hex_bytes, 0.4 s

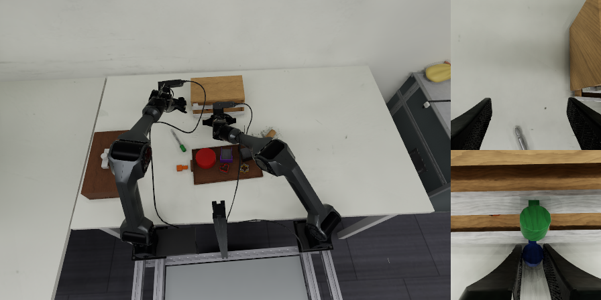R -42 929 692, -5 66 75, 100 0 7, 20. L -244 837 684, -7 84 54, 99 0 13, 78. Camera 954, -1 87 49, 100 1 0

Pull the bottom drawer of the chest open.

6A17FC68E7FA73A803DF7800800800800800800368
